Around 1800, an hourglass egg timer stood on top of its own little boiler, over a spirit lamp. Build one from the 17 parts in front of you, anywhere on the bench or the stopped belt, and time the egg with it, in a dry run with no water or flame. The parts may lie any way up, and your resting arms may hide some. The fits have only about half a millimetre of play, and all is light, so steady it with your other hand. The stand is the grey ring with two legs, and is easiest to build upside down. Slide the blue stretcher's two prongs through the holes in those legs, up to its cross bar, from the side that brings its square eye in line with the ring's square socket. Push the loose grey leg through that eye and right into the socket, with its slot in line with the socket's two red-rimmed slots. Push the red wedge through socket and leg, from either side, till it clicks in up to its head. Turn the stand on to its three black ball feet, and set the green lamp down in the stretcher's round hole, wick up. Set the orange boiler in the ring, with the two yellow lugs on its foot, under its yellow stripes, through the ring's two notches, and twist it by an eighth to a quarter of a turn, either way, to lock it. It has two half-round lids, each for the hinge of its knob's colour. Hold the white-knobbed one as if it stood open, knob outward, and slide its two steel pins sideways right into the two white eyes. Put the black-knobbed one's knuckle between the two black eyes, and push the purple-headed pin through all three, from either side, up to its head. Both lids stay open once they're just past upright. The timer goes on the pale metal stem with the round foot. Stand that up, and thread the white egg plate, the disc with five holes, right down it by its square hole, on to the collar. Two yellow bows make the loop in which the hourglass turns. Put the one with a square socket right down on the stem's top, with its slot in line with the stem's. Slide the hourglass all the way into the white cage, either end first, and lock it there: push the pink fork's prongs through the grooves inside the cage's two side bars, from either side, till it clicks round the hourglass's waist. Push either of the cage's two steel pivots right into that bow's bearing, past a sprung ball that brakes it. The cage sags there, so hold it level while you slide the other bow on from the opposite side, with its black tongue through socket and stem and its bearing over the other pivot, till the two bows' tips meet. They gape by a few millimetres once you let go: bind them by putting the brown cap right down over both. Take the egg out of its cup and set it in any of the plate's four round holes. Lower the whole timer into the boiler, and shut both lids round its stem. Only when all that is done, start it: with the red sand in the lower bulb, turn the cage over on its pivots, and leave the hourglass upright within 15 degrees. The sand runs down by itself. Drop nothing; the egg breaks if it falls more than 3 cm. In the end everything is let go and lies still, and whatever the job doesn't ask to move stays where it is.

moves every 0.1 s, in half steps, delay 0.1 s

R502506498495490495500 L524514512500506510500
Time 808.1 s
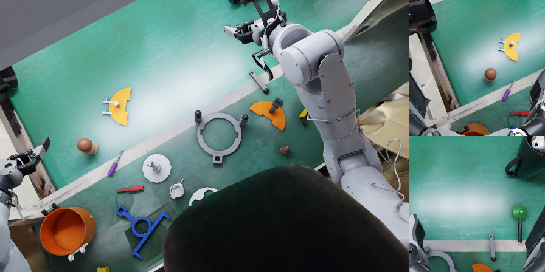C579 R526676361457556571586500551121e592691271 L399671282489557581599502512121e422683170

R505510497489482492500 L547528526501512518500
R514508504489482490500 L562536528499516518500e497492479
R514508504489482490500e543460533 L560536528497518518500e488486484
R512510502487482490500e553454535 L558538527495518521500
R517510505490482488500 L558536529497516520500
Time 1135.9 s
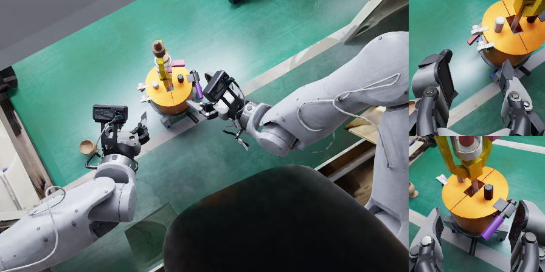C579 R494696321416526548552508585078e575606295 L456694303503550587600500496051e400621206

R502456549508468511486
R503458547510468512490
R501458545510466514494
R501458547508468513500
R501460545508468513500
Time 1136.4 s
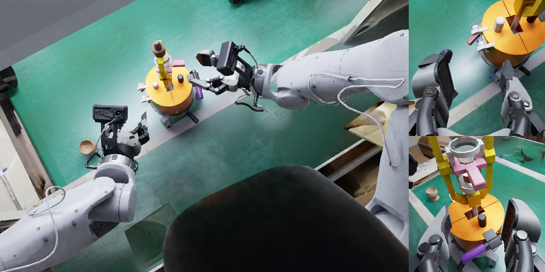C579 R493685330403513519520507598062e579605295 L456694303503550587600500496051e400621206

R499460542508466513500
R499462544508466513500
R497460542508466513500e509562520
R500478528507482507500e512542512
R503492519
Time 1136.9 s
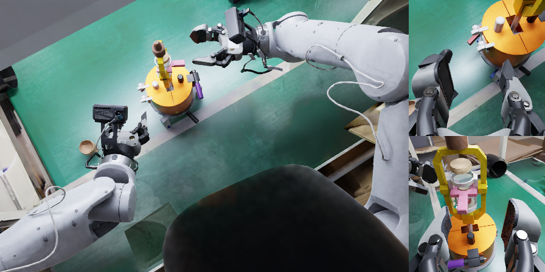C579 R493675339401501489489502599062e579614298 L456694303503550587600500496051e400621206

hold
hold
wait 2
R474502498
R446506496
R449514490500500502500
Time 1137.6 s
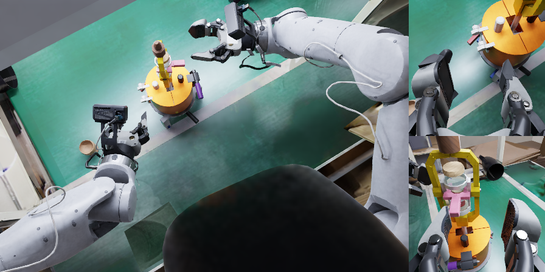C579 R490675340401500489489501599062e579617299 L456694303503550587600500496051e400621206

R469524491e491526505
R488532496e503530507
R498530500
R500532502
R496532499
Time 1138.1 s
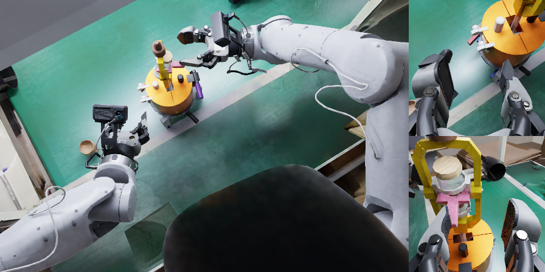C579 R484680339401499489489500599062e576623300 L456694303503550587600500496051e400621206

R490530496
R486526496
R490518496
R490512496e504516503
R488510498e504516501
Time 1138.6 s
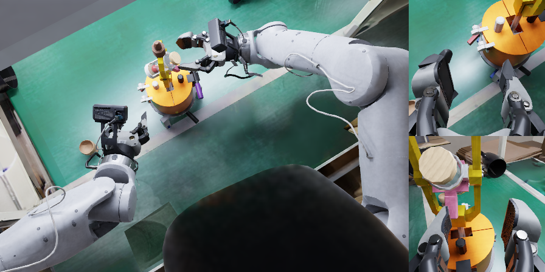C579 R483686339401500489489500599062e574628301 L456694303503550587600500496051e400621206

R492510501
R492512499
R488512498
R486512498
R492506497
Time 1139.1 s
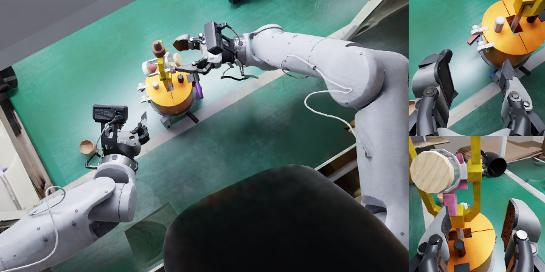C579 R481689339401500489489500599062e574631301 L456694303503550587600500496051e400621206

R496502497
hold
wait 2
R528498502
R558494507
R563496512
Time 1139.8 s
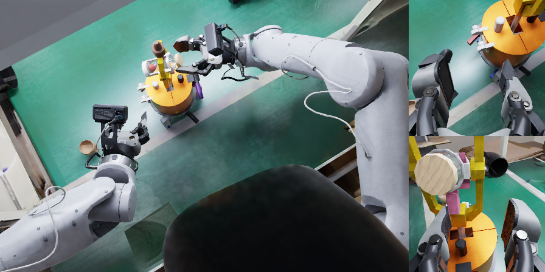C579 R483689338401499489489500599062e575630301 L456694303503550587600500496051e400621206

R541462509
R522428503
R511404506e542434490
R505402505e539436486
R480422501
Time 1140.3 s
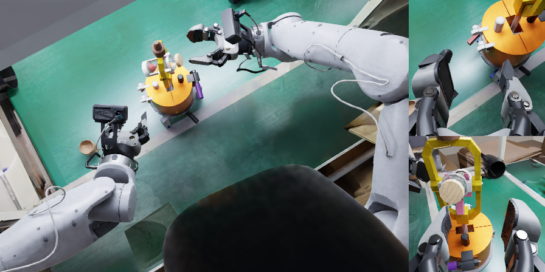C579 R490676340401501489489501599062e583621300 L456694303503550587600500496051e400621206

R454448497
R453490489
R463514490
R485534496
R498538498
